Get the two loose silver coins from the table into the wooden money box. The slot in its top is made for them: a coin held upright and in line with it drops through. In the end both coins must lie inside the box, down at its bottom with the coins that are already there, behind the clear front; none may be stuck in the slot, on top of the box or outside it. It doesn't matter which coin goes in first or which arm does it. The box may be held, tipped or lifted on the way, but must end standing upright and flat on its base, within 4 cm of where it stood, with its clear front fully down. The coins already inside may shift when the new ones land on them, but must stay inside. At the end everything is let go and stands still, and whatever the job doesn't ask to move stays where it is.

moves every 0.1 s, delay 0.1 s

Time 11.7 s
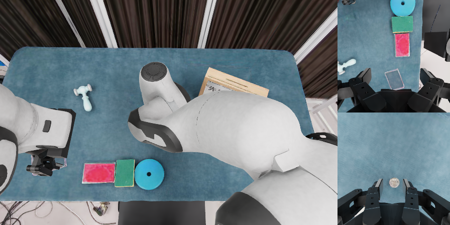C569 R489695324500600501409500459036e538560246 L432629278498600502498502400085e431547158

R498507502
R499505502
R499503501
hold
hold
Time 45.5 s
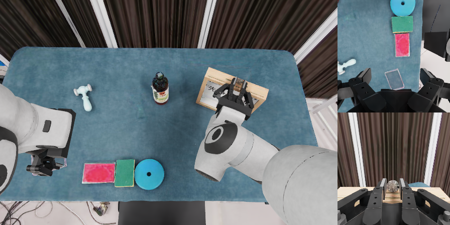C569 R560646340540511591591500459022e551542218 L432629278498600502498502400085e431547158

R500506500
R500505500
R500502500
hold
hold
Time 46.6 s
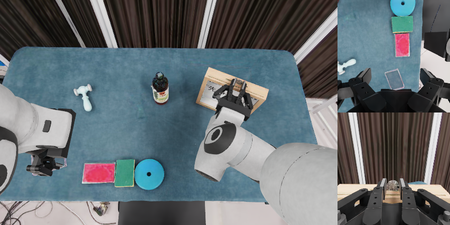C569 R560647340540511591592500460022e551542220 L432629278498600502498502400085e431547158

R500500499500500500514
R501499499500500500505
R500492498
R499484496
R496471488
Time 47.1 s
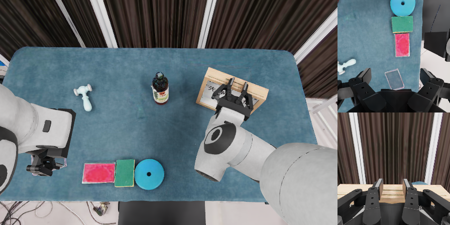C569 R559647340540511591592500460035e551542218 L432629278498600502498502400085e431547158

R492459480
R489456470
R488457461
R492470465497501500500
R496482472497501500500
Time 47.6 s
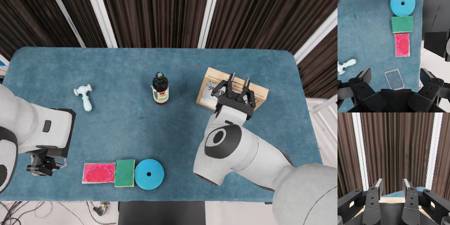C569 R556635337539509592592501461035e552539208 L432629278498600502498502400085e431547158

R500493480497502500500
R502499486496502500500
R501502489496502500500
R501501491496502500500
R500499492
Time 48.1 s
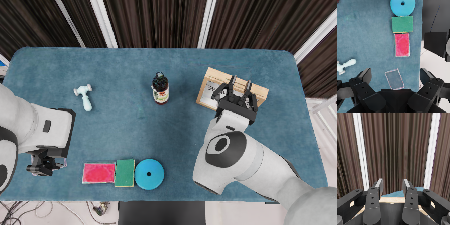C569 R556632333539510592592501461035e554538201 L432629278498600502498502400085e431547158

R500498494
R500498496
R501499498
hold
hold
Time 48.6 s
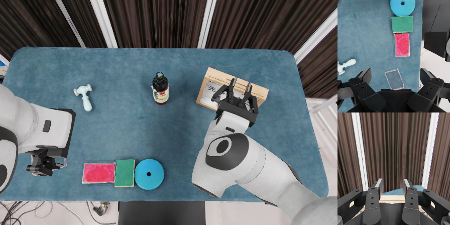C569 R555632330540511591592500460035e554538198 L432629278498600502498502400085e431547158

R501501502
R500501502
R500501502
R500501502
R500501502
R500501502
R500501502
R500501502
R500501502
R500501502
R500501502
R500501502
R500501502
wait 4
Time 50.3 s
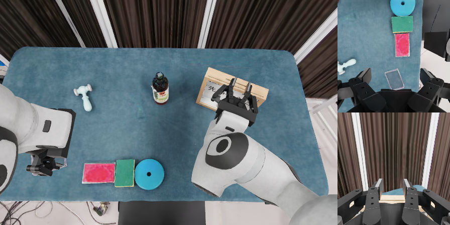C569 R555632331540512591592500460035e554538199 L432629278498600502498502400085e431547158

done
